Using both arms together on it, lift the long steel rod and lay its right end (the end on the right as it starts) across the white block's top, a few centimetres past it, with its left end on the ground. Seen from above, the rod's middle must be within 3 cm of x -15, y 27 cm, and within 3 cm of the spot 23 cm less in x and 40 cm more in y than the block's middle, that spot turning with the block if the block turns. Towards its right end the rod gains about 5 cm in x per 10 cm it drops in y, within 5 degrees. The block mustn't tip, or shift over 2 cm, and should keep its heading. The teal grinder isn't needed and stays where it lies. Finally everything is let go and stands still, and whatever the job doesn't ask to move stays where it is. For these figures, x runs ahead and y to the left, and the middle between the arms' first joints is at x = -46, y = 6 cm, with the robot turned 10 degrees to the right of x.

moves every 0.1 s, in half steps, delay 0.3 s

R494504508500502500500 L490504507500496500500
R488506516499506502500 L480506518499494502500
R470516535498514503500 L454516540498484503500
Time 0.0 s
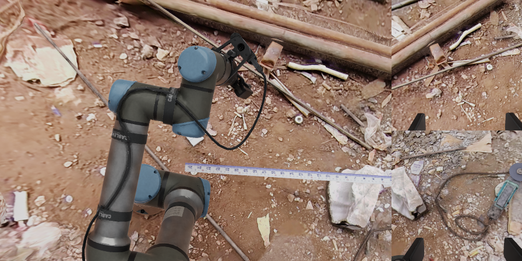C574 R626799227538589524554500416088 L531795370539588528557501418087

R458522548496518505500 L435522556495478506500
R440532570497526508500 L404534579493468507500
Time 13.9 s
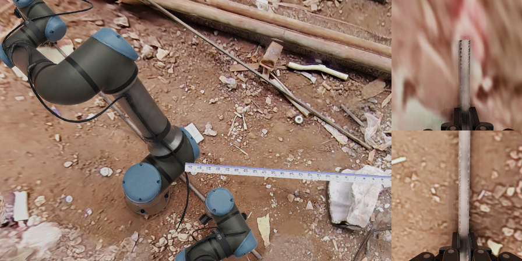C574 R518899290500600500428500430012 L370899443500600500572500569012

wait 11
R500498500 L498498499
R500496500 L498496499
R502492501 L498492499
R502490501 L498488499
R502490501 L498486499
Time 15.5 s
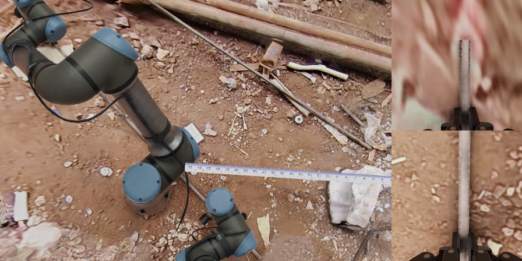C574 R518899290500600500428500430012 L370899443500600500572500569012

R502492501 L498488499
R500496503 L498492499
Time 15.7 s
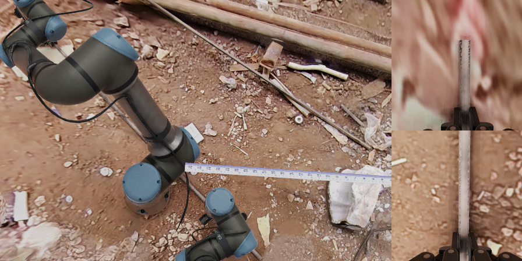C574 R518899289500600500428500430012 L370899443500600500572500569012

L497496500
hold
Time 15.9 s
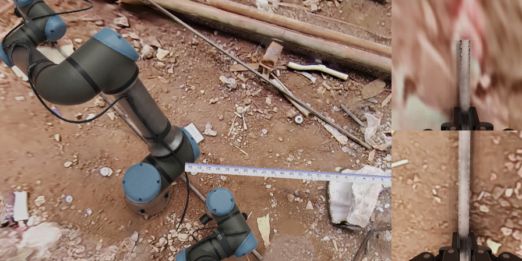C574 R519898289500600500428500430012 L370898443500600500572500569012

hold
hold
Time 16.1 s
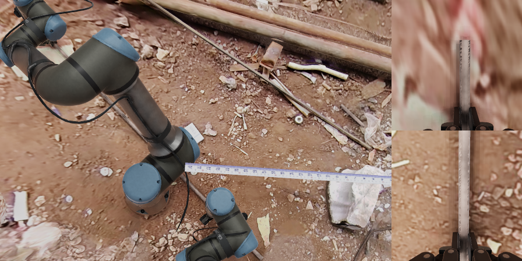C574 R519898289500600500428500430012 L370897443500600500572500569012

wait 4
R506492502 L501492496
R512484501 L503482492
R534466505500496500490 L508468479500496500490
R553454506500492500490 L513460468500492500490
R582442513498488499490 L521458446500486497490
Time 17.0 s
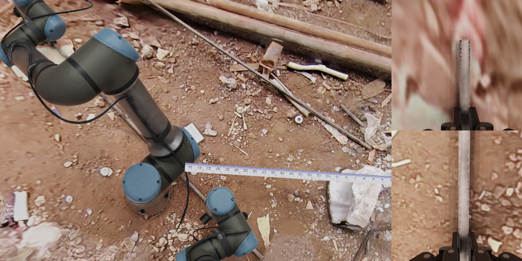C574 R519897290500600500428500430012 L370897443500600500572500570012

R598438514497486498490 L527460436500484497490
R615438519497482498490 L533470423498482496490
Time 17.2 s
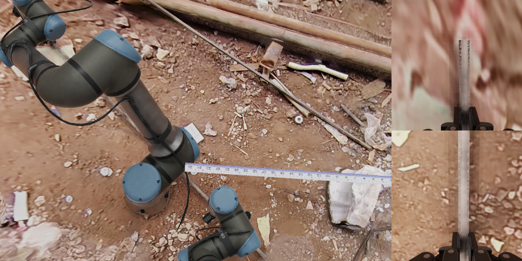C574 R521895290500600500429500430012 L370894442500600500572500570012

R618438521498482496490 L536478420495482496490
R621442523498482496490 L540486413496482495490
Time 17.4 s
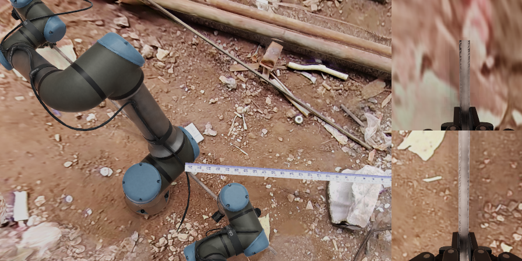C574 R530888291501600499432500426012 L373890436501600500568500573012

R621444523496482495490 L543488410496482495490
R623452525496480495490 L546494405498480496490
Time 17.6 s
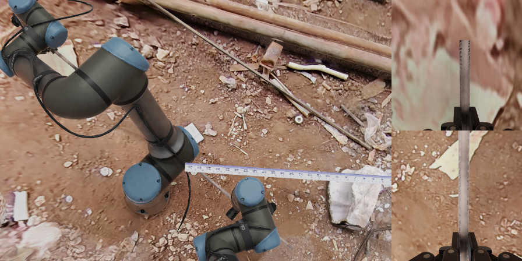C574 R538884293501600498435499424012 L375887430501600499565500576012

R623458527496480495490 L549498405496480495490
R625470529498480496490 L554504398498480496490
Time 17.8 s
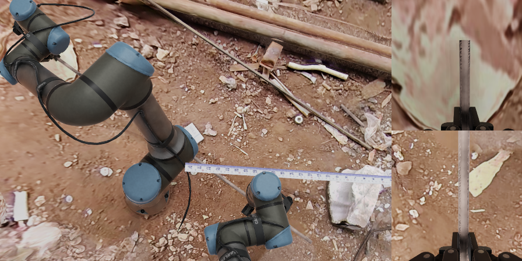C574 R552877295503600498441500419012 L379885421503600498559500581012

R627474530498480496490 L558506396498480496490
R625484529500480497490 L560512393498480496490
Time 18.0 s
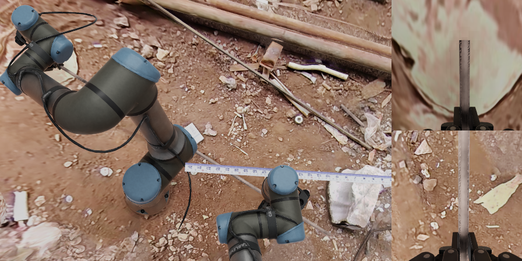C574 R564873298505600497446500416012 L383885412505600497554500584012

R623488532500480497490 L562514394498480496490
R603506528498482499490 L555522407500482497490
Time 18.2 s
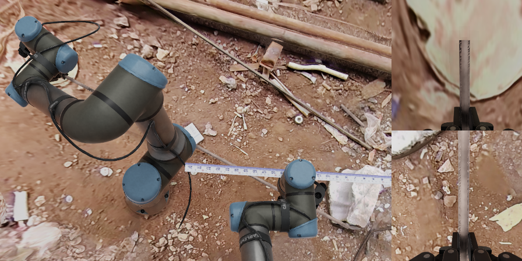C574 R575870301507600496452500412012 L388885403506600497548500588012

R587516526498484499490 L549528419498484499490
R562530517498488499490 L537538443498488499490
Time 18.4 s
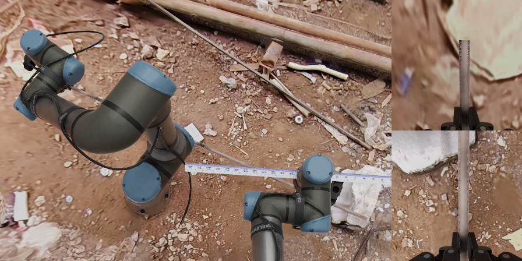C574 R587868304508600497458500409012 L393886393508600496543500591012

R548536512498492499490 L531544453498490499490
R525534506 L518538476
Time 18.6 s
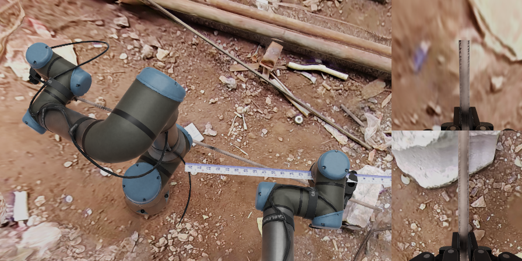C574 R597869306508600497463500407012 L398888384508600497537500593012

R513528502 L511528485
R502514501 L504514498
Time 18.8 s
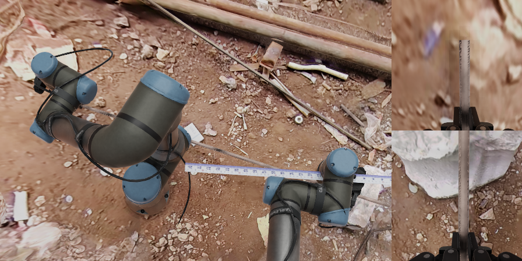C574 R602871308509600497467500406012 L402891379509600496534500594012

R500508497 L502508497
hold
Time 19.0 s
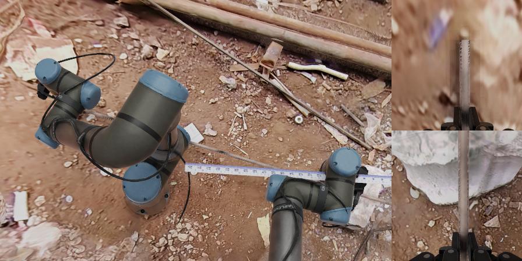C574 R605874309509600497467500405012 L403895377509600497532500595012

hold
hold
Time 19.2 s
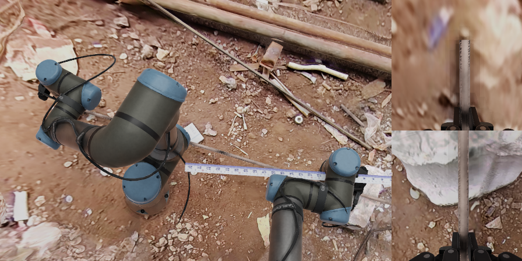C574 R605875309509600497468500405012 L403896377509600497532500595012

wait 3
R500500500500498500540 L503500500501500498540
R500500500500498500540 L503500500501500498540
R500500500500498500540 L502500501500500500540
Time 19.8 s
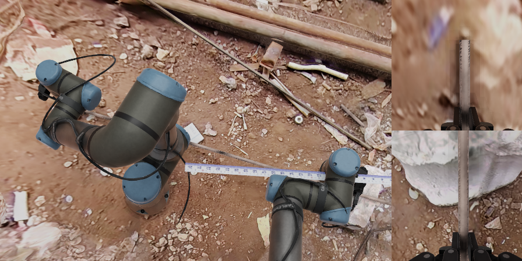C574 R605876309509600496467500405012 L403896376509600497532500595012

R500500500500500500535 L499500502499500502536
R500486500500500500534 L499484502500500500536
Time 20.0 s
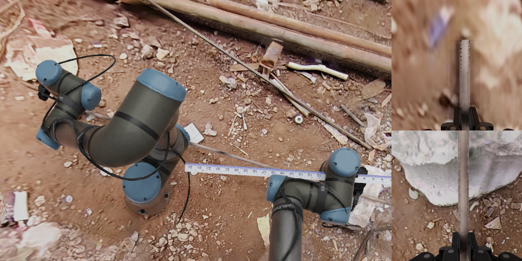C574 R605876308509600496468500405017 L403896376509600497532500595016

R500470500500500500522 L497470500500500500524
R501432491501496498520 L496430502502500501521
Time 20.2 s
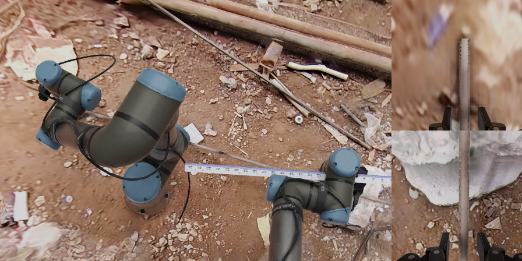C574 R605876309509600496468500405041 L404896376510599497532500595038

R503406482501492496509 L496404502500500503510
R506382455499472484519 L496378502502500501519
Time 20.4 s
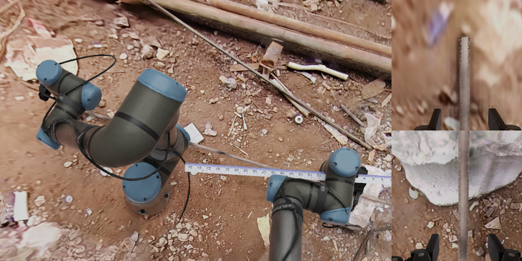C574 R605875308509600496468499405063 L404895376510599496532500595061

R509378433498456476510 L496376502502500501512
R511390399497446470510 L496388502502500501511
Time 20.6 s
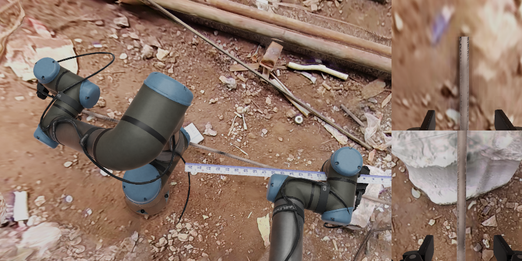C574 R605868307510599497469500405073 L404889376510599496532500595072

R514406382497446470500 L498402503
R512436378498460476500 L498430503
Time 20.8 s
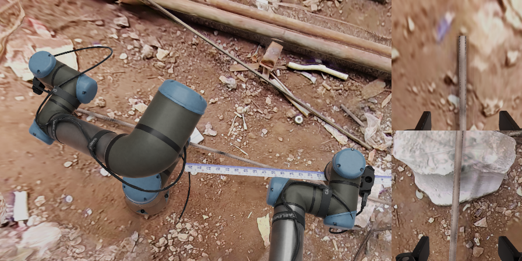C574 R605860305513599497474500403078 L404881376510599496532500595077

R512452385499472484500 L498448503
R508476417500488493500 L496472502
